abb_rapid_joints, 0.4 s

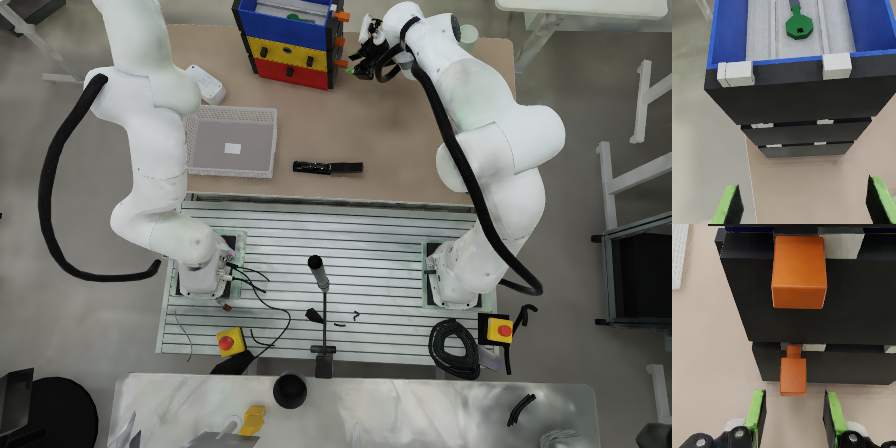R joints 57 16 -35 -119 79 133 -110, 562 -41 114, 14 75 -64, 98 -18 0, 41. L joints -18 40 50 -59 -68 68 117, 675 337 279, -11 -66 -74, -99 17 0, 82. Camera -173 -29 1164, 22 1 -98, 4 -100 0
T_ROB_R: MoveAbsJ [57.3,15.5,-35.2,-118.6,78.7,132.9,-110.1], vmax, fine, tool0;
T_ROB_R: g_MoveTo 40.9;
T_ROB_L: MoveAbsJ [-18.0,39.9,50.4,-59.4,-67.7,67.8,117.0], vmax, fine, tool0;
T_ROB_L: g_MoveTo 81.8;

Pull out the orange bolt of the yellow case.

T_ROB_R: MoveAbsJ [58.0,6.5,-36.2,-118.2,66.7,132.4,-99.3], vmax, fine, tool0;
T_ROB_R: g_MoveTo 40.1;
